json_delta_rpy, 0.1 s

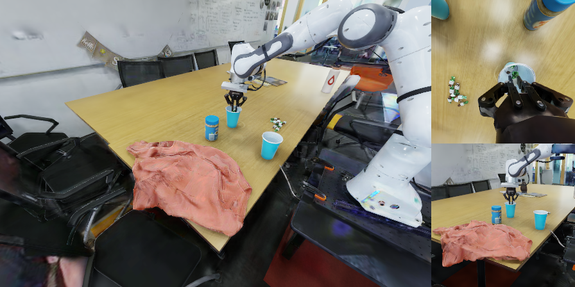R 700 -115 116, -3 1 -100, 96 27 -2, 19. Camera 257 697 565, 45 -65 -61, -80 -60 4

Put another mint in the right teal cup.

{"arm": {"position": {"x": -0.1, "y": 0.0, "z": -3.8}, "grip": 0.04}}
